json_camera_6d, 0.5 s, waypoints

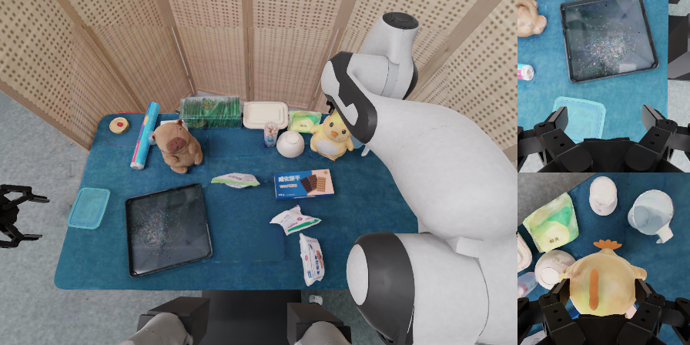R 276 -180 764, 0 36 93, 87 47 -18, 73. L -569 120 615, 36 28 89, 9 94 -33, 85. Camera 880, 1 -36 -93
{"right": {"position": [0.276, -0.180, 0.764], "rotation": [0.500, -0.807, 0.313, 0.866, 0.467, -0.178], "gripper": 0.073}, "left": {"position": [-0.569, 0.120, 0.615], "rotation": [0.927, -0.203, -0.316, 0.092, 0.938, -0.333], "gripper": 0.085}}

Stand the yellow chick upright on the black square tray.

{"right": {"position": [0.246, -0.189, 0.691], "rotation": [0.541, -0.782, 0.310, 0.841, 0.504, -0.195], "gripper": 0.033}, "left": {"position": [-0.569, 0.120, 0.615], "rotation": [0.927, -0.203, -0.315, 0.092, 0.938, -0.335], "gripper": 0.085}}
